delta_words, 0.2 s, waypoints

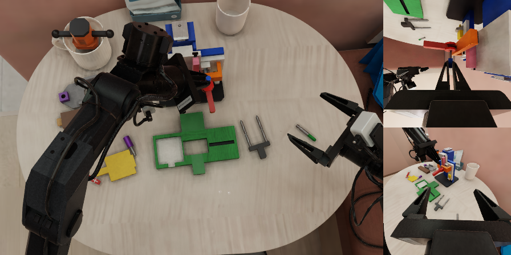R 224 736 215, -76 20 62, 63 1 78, 96. L 25 753 299, 71 64 29, -37 -2 93, 10. Camera 910, 0 97 26, 100 0 0

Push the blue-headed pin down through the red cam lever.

R right 0 open 1 L down 6 near 1 tipaway 0 close 10
